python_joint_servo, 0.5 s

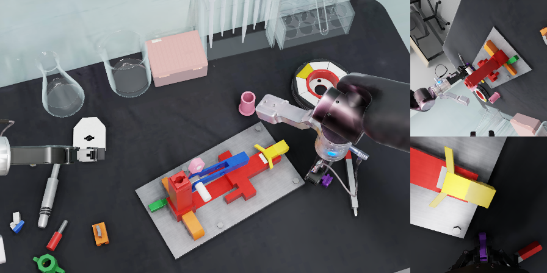R joints 92 33 -124 -72 97 56 2, 471 -225 16, 3 -2 -100, 65 -76 3, 10. L joints -94 43 120 -55 77 -39 63, 514 172 217, 5 -88 -48, 50 44 -75, 20. Camera 93 86 1089, 42 -10 -90, -23 -97 0
right.servo_j([1.601, 0.569, -2.173, -1.257, 1.685, 0.983, 0.043])
right.gripper.move(0.010)
left.servo_j([-1.641, 0.756, 2.094, -0.952, 1.345, -0.676, 1.097])
left.gripper.move(0.020)

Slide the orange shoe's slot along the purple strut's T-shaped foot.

right.servo_j([1.660, 0.601, -2.166, -1.310, 1.700, 1.029, 0.035])
right.gripper.move(0.000)
left.gripper.move(0.019)
